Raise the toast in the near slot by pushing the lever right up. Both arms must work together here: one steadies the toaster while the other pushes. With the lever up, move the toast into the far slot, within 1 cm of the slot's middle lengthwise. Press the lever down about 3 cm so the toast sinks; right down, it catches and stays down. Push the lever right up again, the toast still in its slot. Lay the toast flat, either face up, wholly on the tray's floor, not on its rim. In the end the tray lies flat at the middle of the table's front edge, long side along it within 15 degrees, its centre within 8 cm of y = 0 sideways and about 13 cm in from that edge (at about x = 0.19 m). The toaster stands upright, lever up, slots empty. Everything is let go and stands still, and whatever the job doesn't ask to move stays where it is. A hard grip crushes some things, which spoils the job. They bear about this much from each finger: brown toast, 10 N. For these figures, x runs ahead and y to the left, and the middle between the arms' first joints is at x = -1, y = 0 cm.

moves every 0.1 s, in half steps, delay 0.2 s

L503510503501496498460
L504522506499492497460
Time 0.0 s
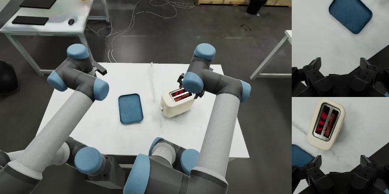C557 R556680367499600502573501432085 L431684368499600499574499433085

L513554513498478493460
L521584519495466488490
L531626529495448484460
L539658536492436479469
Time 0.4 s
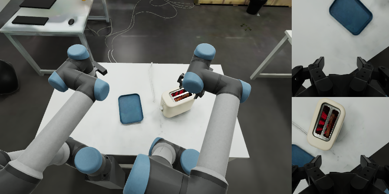C557 R556680367499600502573501432085 L432686369501600499576499435065

L547688542491424474482
L552708546491416470482
L552714546491412470494
L550714546491412470500
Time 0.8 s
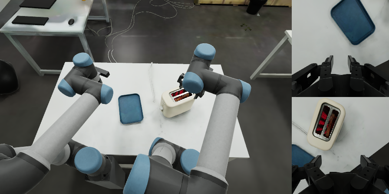C557 R556680367499600502573501432085 L437703374510599498589490456030

L546696540492420472500
L542678534491428474500
L531646527493440481500
L525618521495452484500
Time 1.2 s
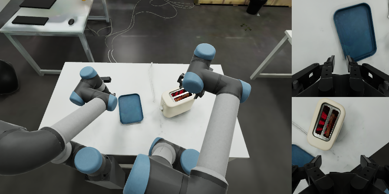C557 R556680367499600502573501432085 L444728380523597501597478490027

L517584512495466488500
L511560506496476492500
L506538502497486495500
L503524499497492497500
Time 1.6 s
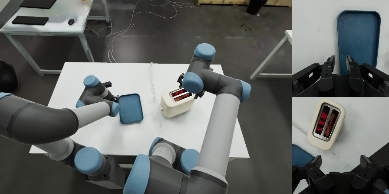C557 R556680367499600502573501432085 L447743384529595505595470511027

L501514498
L499510496
L497506495
L497506495
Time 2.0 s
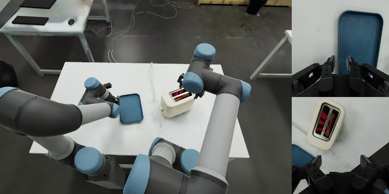C557 R556680367499600502573501432085 L448746385531595506594469516027

L497504495
L499504497
L499502497
hold
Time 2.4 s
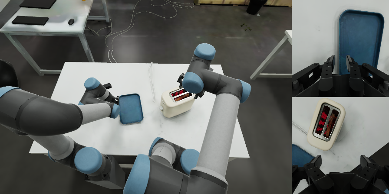C557 R556680367499600502573501432085 L448746384531595505594469516027

L502510501
L506518502
L511542506
L517560507
L520572509
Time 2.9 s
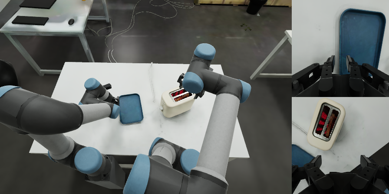C557 R556680367499600502573501432085 L448748384531595505594469517027

L522578509
L518564508
L515550507
L510532503
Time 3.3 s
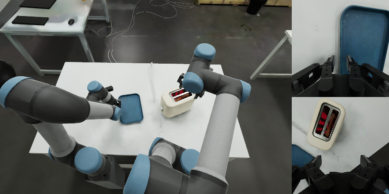C557 R556680367499600502573501432085 L450755385531595505593469517027

L508518502
L504510501
L504504501
hold
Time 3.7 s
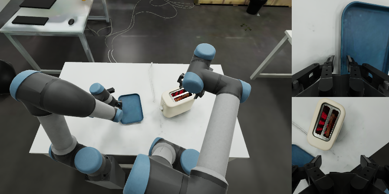C557 R556680367499600502573501432085 L451760385531595505593469517027

hold
hold
L502498501502502501473
L502498501500500500473
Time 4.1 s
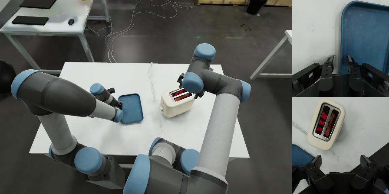C557 R556680367499600502573501432085 L451761385531595505593469517027

L499498502500500500473
hold
L499496502500500500486
L499492502500500500493
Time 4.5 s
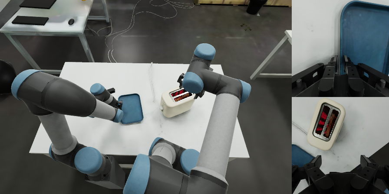C557 R556680367499600502573501432085 L451761385531595505594469516010

L499472502500500500493
L499452502500500500493
L500444500500504500493
L503442499502508501493
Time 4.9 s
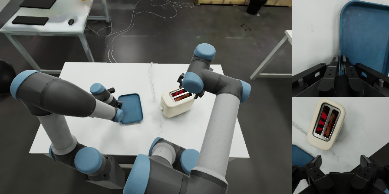C557 R556680367499600502573501432085 L451760385531595505594469516007

L508454494502524501493
L514468488502538501493
L527482481500560500493
L540490475500578500493
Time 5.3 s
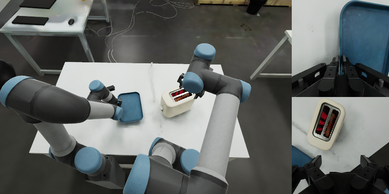C557 R556680367499600502573501432085 L451753385530595504594469512007

L557494466500600500493
L574496459501616498493
L594496448501630498493
L612496439499640497493
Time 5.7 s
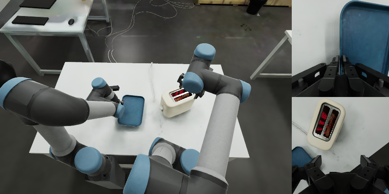C557 R556680367499600502573501432085 L456752382530595494594470484007

L626498429499642497493
L633498421498642499493
L632500416498632499493
L629500413500624500493
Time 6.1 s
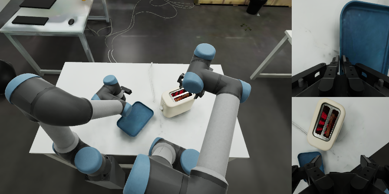C557 R556680367499600502573501432085 L468751375523595479571469436007

L615504417500608500493
L602506424500594500493
L583520436500574500493
L568534446500558500493
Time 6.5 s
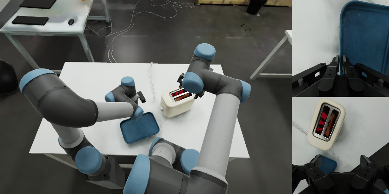C557 R556680367499600502573501432085 L483751365509595471529469409007

L548544461500540500493
L532552472500528500493
L520546483500518500493
L510540488500510500493
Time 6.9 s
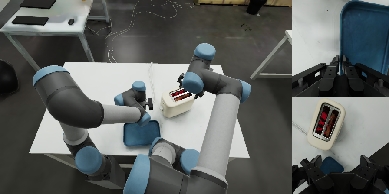C557 R556680367499600502573501432085 L492754358501595470504469405007

L504530493
L501522496
L499514497
L499510497
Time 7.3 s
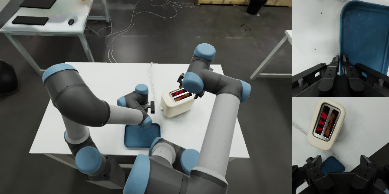C557 R556680367499600502573501432085 L494759357500595470499470405007

L499506497
L499504497
L498504499
hold
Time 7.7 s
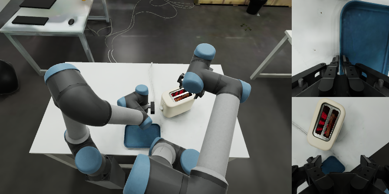C557 R556680367499600502573501432085 L494760357500595470499470405007

hold
R493510508500504500460 L500500500500500500540
R487522515500510500460 L500498500500500500540
R468552536500522500460 L501476509500500500540
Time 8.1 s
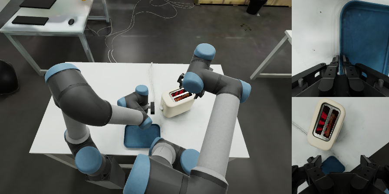C557 R556680367499600502573501432085 L494761357500595469499469405007

R451578554498534499490 L501456515500500500540
R434606573498544499460 L506420527501498496534
R422626586498552499460 L509392538504494493520
R419628588498554499460 L521382547512486481507
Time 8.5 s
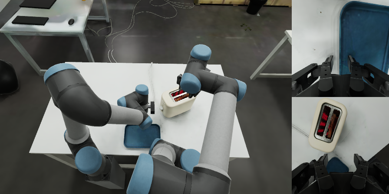C557 R553685370500600502567501426051 L494759357499595469498469405039

R421624584497552501460 L532380552519476468506
R435602565497542501466 L548394553530464451500
R448580551497532501480 L563406554539454439500
R466554533498522499493 L573418555545448426500
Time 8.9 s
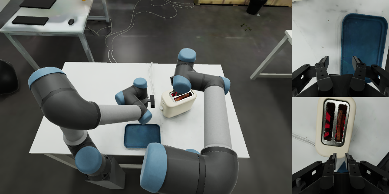C557 R544699381500600501550501413014 L496746362507596473501473404053

R479534520498512499495 L577422554548442421500
R488520511500508500500 L575428549548444421500
R494512504 L569432545545446424500
R497508501 L557440537538456434500
